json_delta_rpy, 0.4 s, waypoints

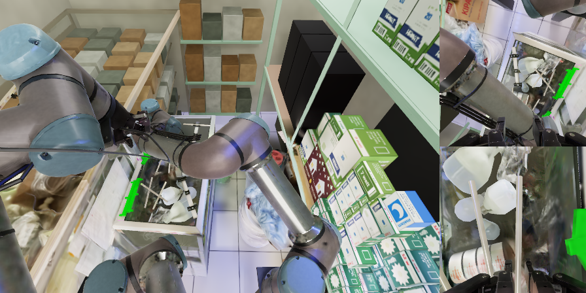R 622 242 16, 0 0 -100, 14 99 0, 18. L 279 172 483, 37 -13 -92, -24 94 -24, 36. Camera -110 -31 894, 66 -2 -75, -2 -100 1

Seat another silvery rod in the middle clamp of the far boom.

{"right": {"position": {"x": -0.1, "y": -0.2, "z": 16.0}, "rotation": {"roll": 0.0, "pitch": 0.0, "yaw": 0.1}, "grip": 0.00}, "left": {"position": {"x": 0.0, "y": 0.0, "z": 0.1}, "grip": 0.41}}
